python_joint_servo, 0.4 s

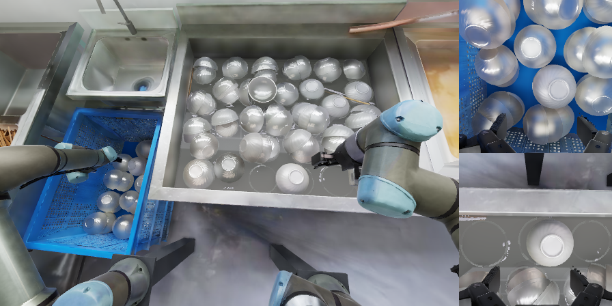R joints 72 -96 126 -120 -91 -18, 415 -330 126, -1 0 -100, 0 100 0, 84. L joints 122 -17 86 -161 -101 32, 514 745 -335, 13 -13 -98, 1 99 -13, 83. Camera 250 -44 726, 31 7 -95, 6 -100 -5
right.servo_j([1.248, -1.678, 2.196, -2.096, -1.583, -0.306])
right.gripper.move(0.084)
left.servo_j([2.123, -0.293, 1.493, -2.814, -1.766, 0.559])
left.gripper.move(0.083)

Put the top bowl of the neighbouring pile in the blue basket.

left.servo_j([2.005, -0.608, 1.828, -2.839, -1.702, 0.442])
left.gripper.move(0.084)
